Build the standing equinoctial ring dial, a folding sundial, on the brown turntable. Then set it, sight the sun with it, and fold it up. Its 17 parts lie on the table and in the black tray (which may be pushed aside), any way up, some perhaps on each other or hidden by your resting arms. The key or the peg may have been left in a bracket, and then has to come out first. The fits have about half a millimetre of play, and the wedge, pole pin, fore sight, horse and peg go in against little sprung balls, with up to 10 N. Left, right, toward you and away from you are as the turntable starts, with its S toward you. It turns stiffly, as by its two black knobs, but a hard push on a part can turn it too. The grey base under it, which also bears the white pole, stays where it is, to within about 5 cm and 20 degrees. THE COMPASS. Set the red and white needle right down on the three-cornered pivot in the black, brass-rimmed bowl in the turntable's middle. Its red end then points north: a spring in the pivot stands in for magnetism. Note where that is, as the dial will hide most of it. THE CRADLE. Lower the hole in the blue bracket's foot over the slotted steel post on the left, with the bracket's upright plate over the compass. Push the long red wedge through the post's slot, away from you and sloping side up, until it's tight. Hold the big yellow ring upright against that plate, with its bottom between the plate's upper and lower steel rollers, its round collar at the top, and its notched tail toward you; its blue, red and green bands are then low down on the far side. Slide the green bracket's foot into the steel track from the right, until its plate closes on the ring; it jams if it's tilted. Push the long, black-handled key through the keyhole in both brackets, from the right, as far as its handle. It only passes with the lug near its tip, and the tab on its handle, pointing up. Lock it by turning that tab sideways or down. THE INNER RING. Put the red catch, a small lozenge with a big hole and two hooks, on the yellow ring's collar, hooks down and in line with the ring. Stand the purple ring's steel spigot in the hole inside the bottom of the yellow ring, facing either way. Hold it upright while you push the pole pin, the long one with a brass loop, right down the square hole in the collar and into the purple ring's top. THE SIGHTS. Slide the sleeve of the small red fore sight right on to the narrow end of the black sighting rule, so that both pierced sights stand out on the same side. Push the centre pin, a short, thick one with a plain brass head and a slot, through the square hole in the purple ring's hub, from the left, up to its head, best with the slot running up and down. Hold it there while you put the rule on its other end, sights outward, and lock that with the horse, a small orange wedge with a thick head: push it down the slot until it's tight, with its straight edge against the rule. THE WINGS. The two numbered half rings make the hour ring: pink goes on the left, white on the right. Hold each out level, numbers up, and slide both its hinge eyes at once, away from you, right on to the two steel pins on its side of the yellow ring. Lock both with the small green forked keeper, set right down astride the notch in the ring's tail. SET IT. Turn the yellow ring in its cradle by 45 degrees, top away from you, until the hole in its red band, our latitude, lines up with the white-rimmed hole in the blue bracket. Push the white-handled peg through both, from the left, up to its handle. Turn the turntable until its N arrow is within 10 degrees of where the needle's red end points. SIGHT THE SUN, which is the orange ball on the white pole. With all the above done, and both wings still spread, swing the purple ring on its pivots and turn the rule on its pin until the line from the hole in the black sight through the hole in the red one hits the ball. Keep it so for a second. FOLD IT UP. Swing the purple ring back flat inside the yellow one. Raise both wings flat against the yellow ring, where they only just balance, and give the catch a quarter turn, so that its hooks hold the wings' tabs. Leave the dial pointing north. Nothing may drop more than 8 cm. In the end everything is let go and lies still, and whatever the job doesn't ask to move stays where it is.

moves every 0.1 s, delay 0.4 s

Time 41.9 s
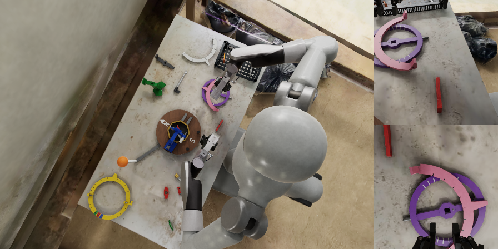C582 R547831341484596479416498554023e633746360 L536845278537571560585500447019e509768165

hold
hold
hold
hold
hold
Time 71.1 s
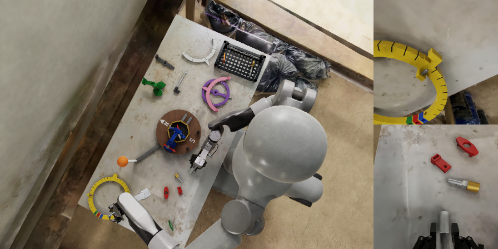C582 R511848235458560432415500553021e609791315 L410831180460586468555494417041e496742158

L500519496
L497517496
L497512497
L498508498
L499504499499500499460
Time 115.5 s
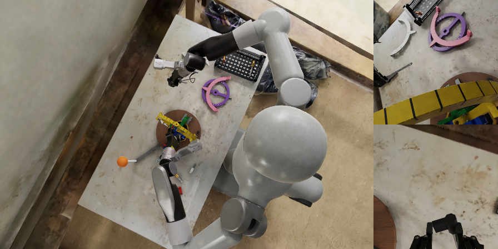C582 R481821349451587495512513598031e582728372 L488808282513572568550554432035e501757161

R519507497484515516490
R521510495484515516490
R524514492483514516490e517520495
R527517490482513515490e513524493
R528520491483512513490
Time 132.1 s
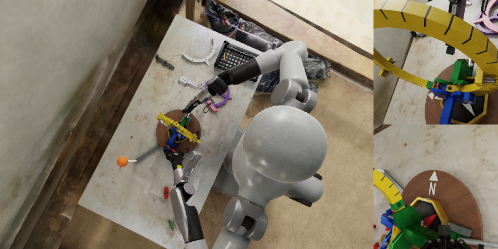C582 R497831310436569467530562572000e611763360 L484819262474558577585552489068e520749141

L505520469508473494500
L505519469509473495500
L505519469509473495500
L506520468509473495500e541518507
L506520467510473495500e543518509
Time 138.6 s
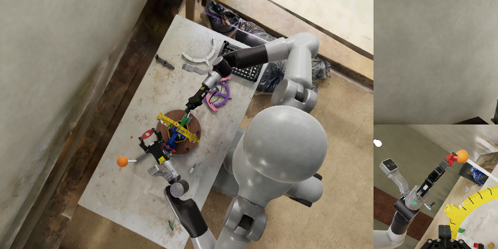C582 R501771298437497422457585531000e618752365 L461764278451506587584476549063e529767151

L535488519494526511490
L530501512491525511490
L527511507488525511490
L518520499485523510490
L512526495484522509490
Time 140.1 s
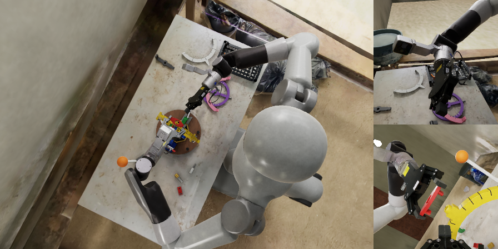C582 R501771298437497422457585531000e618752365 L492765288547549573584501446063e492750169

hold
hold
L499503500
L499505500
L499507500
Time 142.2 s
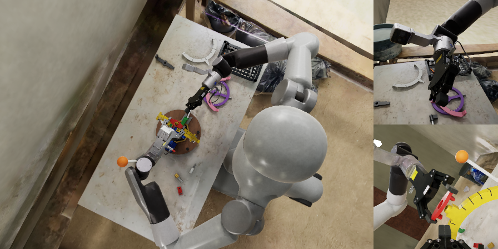C582 R501771298437497422457585531000e618752365 L491771288546551572584501446063e491746167

hold
hold
L501502500
L502502499
hold
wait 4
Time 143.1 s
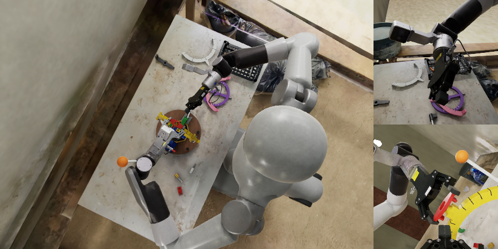C582 R501771298437497422457585531000e618752365 L492772288546551572584501446063e491746168

hold
L500501501
L499503501
L499503500
L499502500
hold
L499501499
L500502499
L501502500
Le498494498
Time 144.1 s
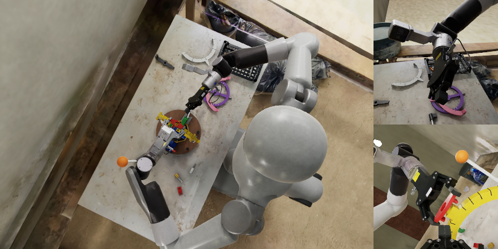C582 R501771298437497422457585531000e618752365 L492773288546551572584501445063e491746167

L501501501e498494499
L499500501
hold
L498499500
L498500500
L499500499
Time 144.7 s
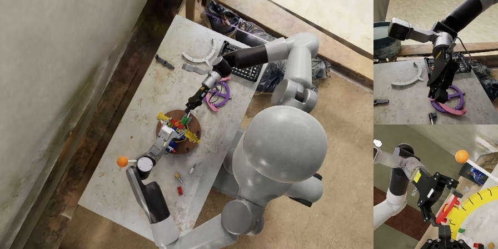C582 R501771298437497422457585531000e618752365 L492774288546552572584501446063e491745167

L500500499
L501502499
L501503500
L501503500
hold
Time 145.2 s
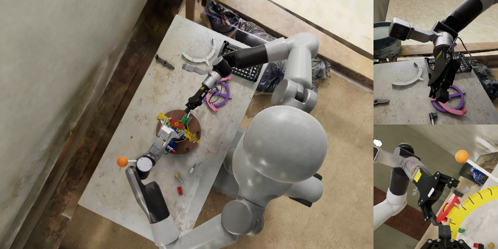C582 R501771298437497422457585531000e618752365 L491774288546551572584501446063e490745167

Le499495499
Le499495499
hold
hold
hold
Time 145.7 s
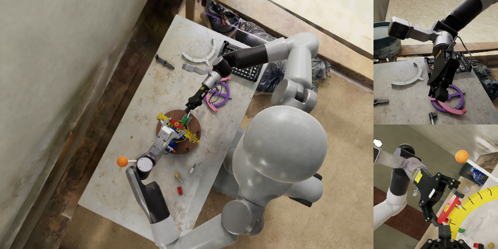C582 R501771298437497422457585531000e618752365 L492775288546551572584501446063e491745167

L500501500500500499514
L500501500500500499506
L500501500500500500505
hold
hold
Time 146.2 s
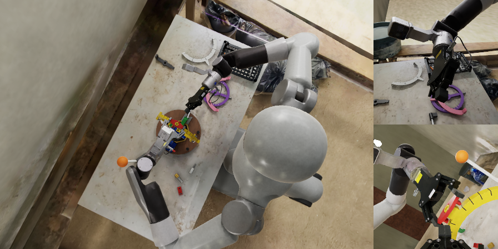C582 R501771298437497422457585531000e618752365 L492775288546551572584501445063e490744167

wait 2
L496495494
L492491488
L488487483501499501500
L486486481501498503500
L487497480501495512500
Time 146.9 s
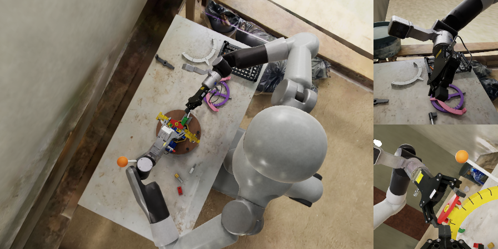C582 R501771298437497422457585531000e618752365 L491775287547551572584500445068e491743166

L489508480502493520500
L497524483502492523500
L501534488502491524500
L508541491501491522500
L510542493501492521500
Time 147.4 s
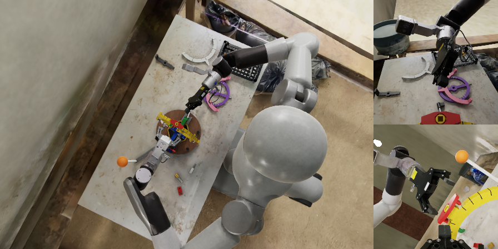C582 R501771298437497422457585531000e618752365 L485772279536555575586512450068e494739158

L512545495500492520500
L511548496500492520500
L513547497500494517500
L514546498500494513500e511531505
L510535498500496509500e511527505
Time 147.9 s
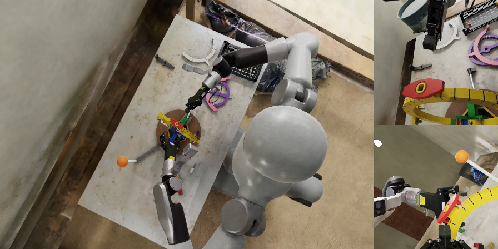C582 R501771298437497422457585531000e618752365 L484790274495559580578553466068e505737146

L508527497500497505500
L502516497500497504500
L503512498499499502500
L500505499
L499502500
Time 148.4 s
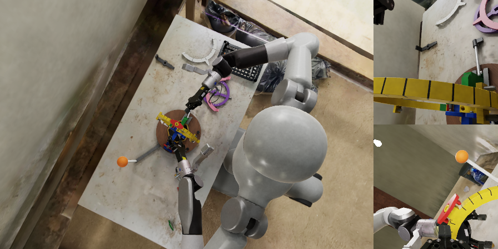C582 R501771298437497422457585531000e618752365 L487809273470553579562574474068e509747147

hold
hold
hold
hold
hold
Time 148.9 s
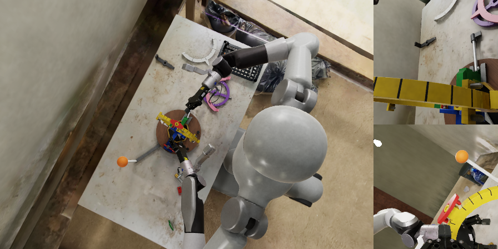C582 R501771298437497422457585531000e618752365 L488813273467552578560576475068e510750148

hold
R502506504503498501520
R504512507507496502520
R507523516515494504515
R510532523521492505500
R510537529524491505500
R511537529525489506500
R510535528526489506500
R509534527526489507500
R509533526526489507500
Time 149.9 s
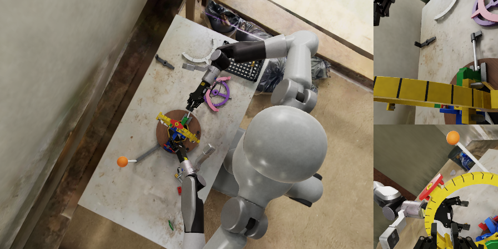C582 R505782304447513416447572545019e616750366 L488813273467553578560576475068e510750148

R509533526525489506500
R510534526525488506500
R510536526526488507500
R510538527525488507500
R511540527525488506500e502502499
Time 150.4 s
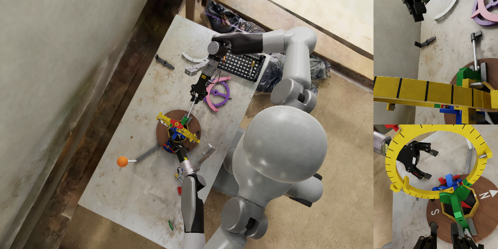C582 R511802318461549422428538559019e613747368 L488813273467553578560576475068e510750148

R510538525522490505500
R510534519518491505500
R509526513513493503500
R508518508509495502500
R504511506506496501500
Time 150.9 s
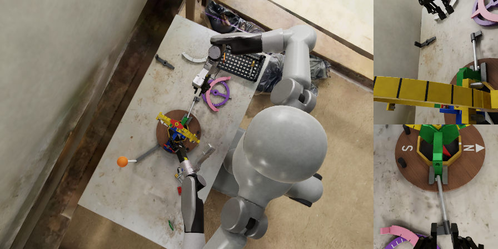C582 R516823333469578445414501550019e612746369 L488813273467553578560576475068e510750148

R504506503503498500500
R501502501
hold
R502501499
hold
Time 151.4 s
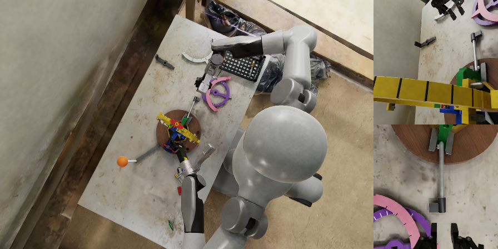C582 R519833339470586458409488540019e613746368 L488813273467553578560576475068e510750148

hold
hold
hold
hold
R496503493500500501506
R493507486500501501506
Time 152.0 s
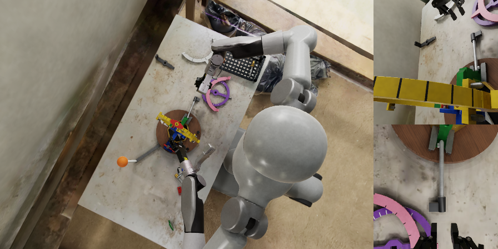C582 R520834339470586459409487540019e613747368 L488813273467553578560576475068e510750148

R486511470500502502500
R481513460501502503500
R483520460499499502500
R486527468499497500500
R490525481
R490518487499499500500
R492515493
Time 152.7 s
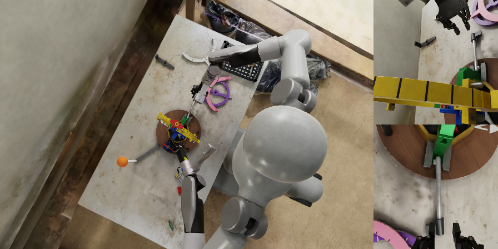C582 R514839328466586461411483542025e610753366 L488813273467553578560576475068e510750148

R493513493
R494509495
R495506496
R497502498500500500476
R498500499500500500476
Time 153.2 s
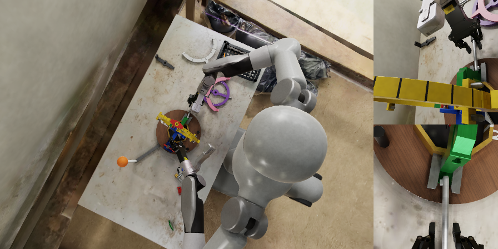C582 R510850320467585460409484539025e603762362 L488813273467553578560576475068e510750148

R498500500500500500487
R498500500500500500493
R499500500500500500493
R499500500500500500493
hold
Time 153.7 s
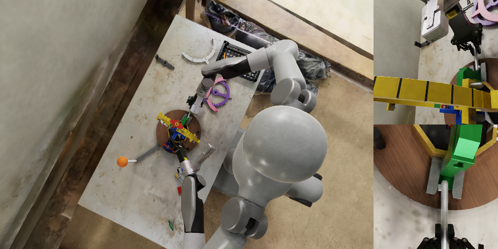C582 R509852319467585460409484539009e602763361 L488813273467553578560576475068e510749148

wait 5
R500491500 L502491498500503498460
R500482500 L505482497500507496460
R499474501 L502466494500513495462
R498470502 L501457492499517493482
R500470496496498503493 L494451489498518493493
R502470491493495505493 L494450489497519492500
R507470488491493506493 L491452489498518492500
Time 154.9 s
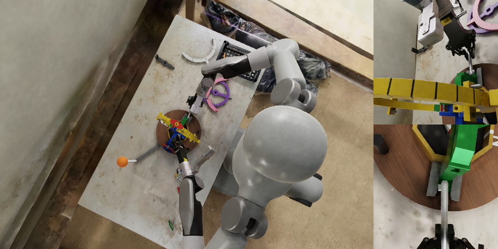C582 R509848318468586459409485539009e602762362 L490809272477555580562572469032e509745146

R507467484489492507493 L493454491500518492500
R511461482487491508493 L498458494502519490500
R513453479485490510493 L503460498504520487500e484519518
R516449480485490512493 L517472507510518486500e487526519
R517446479485490513493 L530484516517516484500
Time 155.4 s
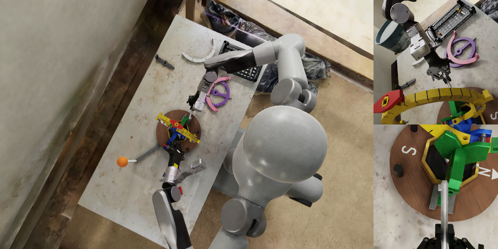C582 R510832313465577447408482533009e607756365 L492786266518559579560558444020e508733142

R520446479485490513493e519486501 L539500518518511487500
R522447479485490513493e517488500 L540510521518506492500
R526449479485490512493 L535507514512505494500
R527449480485490513493 L527499509508505494500
R526455483487491512493 L515496505506503497500
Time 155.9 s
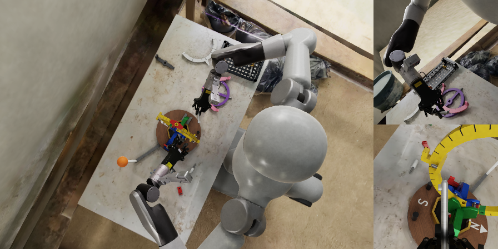C582 R517805301464550421408469522009e614748367 L501771269555536576552556436020e502741150

R524460485488493511493 L510498503503502498500
R519471490491495508493 L504500501
R514480493494496505493 L502500500
R508487496496498503493
R506492497
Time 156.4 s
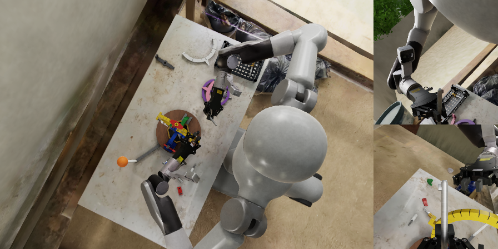C582 R529779291471518406414452517009e621741368 L514772275563517576553563442020e503749153

R503496499
R501498499e501502499
Re500504499
hold
hold
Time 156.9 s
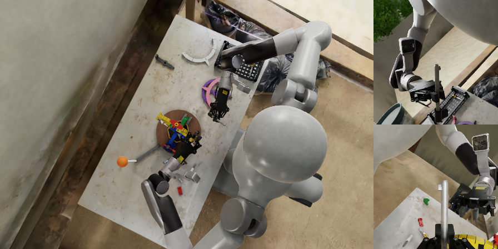C582 R534771288475508404417448517009e622738368 L515772275564516576553563443020e503750154

hold
L508497503502501499500
L515494506504501498500
L530488510509502494500
L540483512513504490500
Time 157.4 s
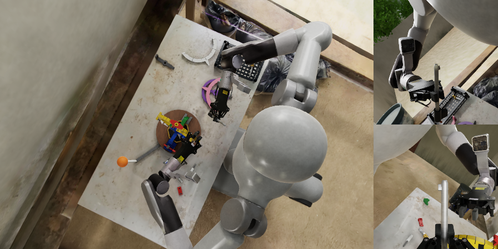C582 R534770288475508404417448517009e623738368 L515772275564516575553563442020e503750154

L540486516511504488500
L534489520507502488500
L525493518504501492500
L518496514502500497500e508518510
L513496512e507514508
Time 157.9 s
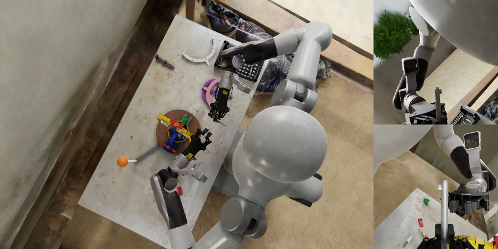C582 R534770288475508404417448517009e623738368 L527767279567499574557564449020e505755156

L511495511
L507496509
L505497506
L503498503
L502498502
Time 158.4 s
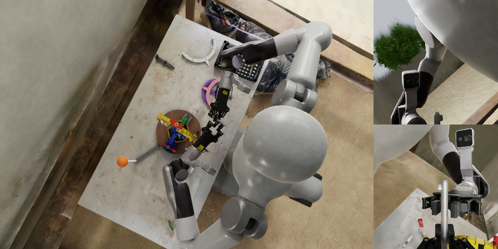C582 R534770288475508404417448517009e623738368 L538764287567489573563561452020e508764162

hold
hold
hold
hold
hold
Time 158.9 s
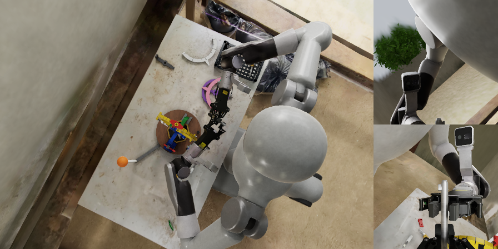C582 R534770288475508404417448517009e623738368 L539764289567489573563561452020e508766163

hold
L500499501500501499500
hold
hold
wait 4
L500500500500500500480
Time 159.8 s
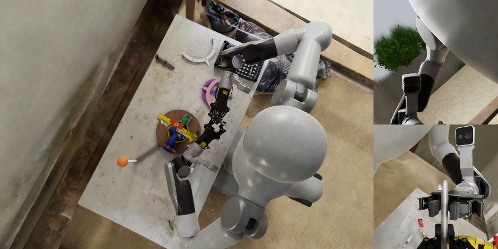C582 R534770288475508404417448517009e623738368 L540763289567488573563561452020e508766164

L500500500500500500480
L500500500500500500490
L500500500500499500492
L500500500500499500492
L499500500500500500492
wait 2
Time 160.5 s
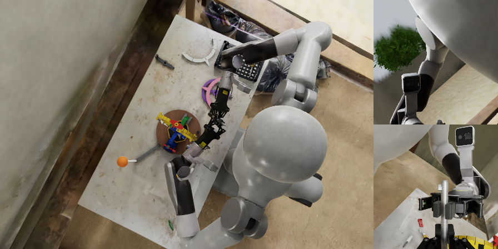C582 R534770288475508404417448517009e623738368 L540763289567488573563561452008e508766164

hold
hold
R501500500500499501517
R501500500500499501517
R499500501500500500513
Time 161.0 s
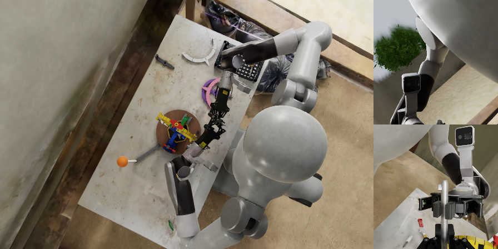C582 R534770288475508404417448517009e623738368 L540763289567488573563561452008e508766164

R498500502
R499500501
R499501501
hold
R501500510
R503499518
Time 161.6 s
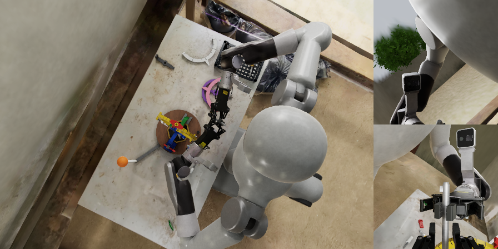C582 R535770287476508403417447517024e623738368 L540763289567488573563561452008e508766164

R504501522
R504500522
R503501517
R501501511
R500501505
R500501503
R500501502
